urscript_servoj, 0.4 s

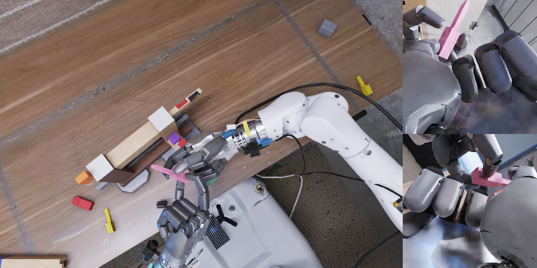R joints -45 -24 -12 -101 47 -59 44, 443 33 238, -15 85 50, -12 -52 85, 36, tips -24 -141 237, -20 -181 236, -4 -138 138, 19 -142 130, 32 -145 124. L joints 52 48 59 -100 115 53 44, 426 17 221, 96 -28 5, -20 -54 82, 14, tips -44 154 225, -43 175 226, -18 138 131, 4 142 127, 22 144 123. Camera 386 2 768, 18 -11 -98, -54 -84 0
servoj([-0.7833, -0.4193, -0.2137, -1.7635, 0.8209, -1.0291, 0.7753]) # right
rq_move(159) # right
set_thumb([-0.024, -0.141, 0.237]) # right
set_index([-0.020, -0.181, 0.236]) # right
set_middle([-0.004, -0.138, 0.138]) # right
set_ring([0.019, -0.142, 0.130]) # right
set_little([0.032, -0.145, 0.124]) # right
servoj([0.9132, 0.8448, 1.0380, -1.7502, 2.0076, 0.9227, 0.7596]) # left
rq_move(217) # left
set_thumb([-0.044, 0.154, 0.225]) # left
set_index([-0.043, 0.175, 0.226]) # left
set_middle([-0.018, 0.138, 0.131]) # left
set_ring([0.004, 0.142, 0.127]) # left
set_little([0.022, 0.144, 0.123]) # left

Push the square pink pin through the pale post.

servoj([-0.7671, -0.5065, -0.1796, -1.7151, 0.8120, -0.9692, 0.8739]) # right
rq_move(152) # right
servoj([0.9132, 0.8448, 1.0377, -1.7502, 2.0070, 0.9236, 0.7596]) # left
rq_move(255) # left
set_little([0.022, 0.145, 0.123]) # left
